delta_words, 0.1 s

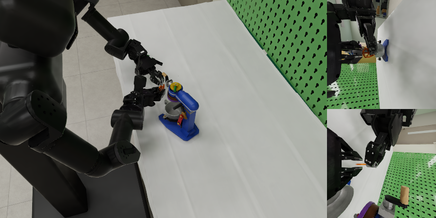R -10 964 862, 67 29 68, 74 -15 -66, 19. L -14 912 878, 60 27 -75, 78 2 63, 17. Camera 1050, 0 79 61, 100 0 0

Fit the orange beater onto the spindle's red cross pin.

R right 2 up 1 away 2 tipaway 0 close 19 L right 0 close 13
